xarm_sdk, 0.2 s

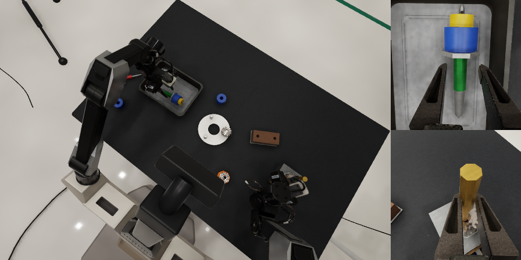R 406 -322 138, 80 -48 -35, -51 -86 1, 16. L 419 275 70, 2 -53 -85, -100 -3 -1, 33. Camera 208 -21 855, 18 13 -98, 59 -80 0
right.set_servo_cartesian([406.4, -321.9, 138.1, 178.8, -69.3, -29.7])
right.set_gripper_position(139)
left.set_servo_cartesian([418.8, 275.3, 70.4, -179.4, -31.9, -88.4])
left.set_gripper_position(289)

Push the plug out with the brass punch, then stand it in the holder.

right.set_servo_cartesian([409.3, -319.1, 157.8, 181.4, -70.2, -32.1])
right.set_gripper_position(0)
left.set_gripper_position(295)
